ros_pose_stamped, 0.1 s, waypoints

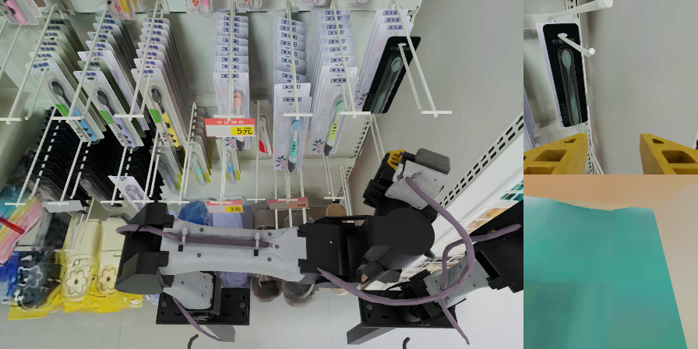R 270 -508 789, 83 -1 -56, -2 -100 -2, 94. L 149 -140 883, 91 -42 -1, -42 -91 0, 32. Camera -151 80 1371, 49 2 -87, 1 -100 -2
right_pose: {position: {x: 0.2699, y: -0.5081, z: 0.7892}, orientation: {x: -0.884, y: 0.015, z: -0.467, w: 0.002}}
right_gripper: {position: 0.0940}
left_pose: {position: {x: 0.1494, y: -0.1399, z: 0.8828}, orientation: {x: 0.693, y: -0.153, z: 0.688, w: 0.151}}
left_gripper: {position: 0.0319}

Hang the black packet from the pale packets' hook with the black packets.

right_pose: {position: {x: 0.2699, y: -0.5080, z: 0.7894}, orientation: {x: -0.884, y: 0.015, z: -0.467, w: 0.002}}
left_pose: {position: {x: 0.1629, y: -0.1496, z: 0.8136}, orientation: {x: 0.716, y: -0.130, z: 0.673, w: 0.132}}
left_gripper: {position: 0.0311}
